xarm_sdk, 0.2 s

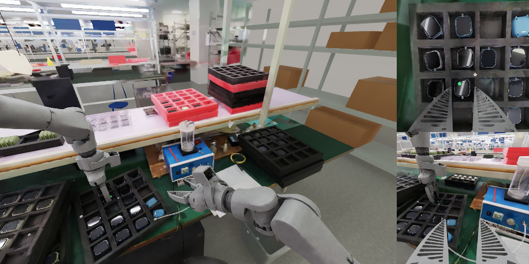R 304 100 181, 58 67 -47, 76 -65 0, 69. L 364 437 58, 0 1 -100, -78 -63 0, 45. Base. Camera -115 26 671, 86 0 -51, 0 -100 0
right.set_servo_cartesian([303.9, 99.7, 180.7, -179.9, -62.1, 49.1])
right.set_gripper_position(488)
left.set_servo_cartesian([364.3, 437.0, 57.8, -179.9, 0.3, -51.1])
left.set_gripper_position(319)
base.move(0.0, 0.0, 0.0)

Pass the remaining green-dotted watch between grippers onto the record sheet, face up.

right.set_servo_cartesian([301.0, 114.6, 185.5, -179.9, -62.3, 50.2])
right.set_gripper_position(494)
left.set_servo_cartesian([364.3, 437.1, 57.8, -179.9, 0.3, -51.1])
left.set_gripper_position(329)
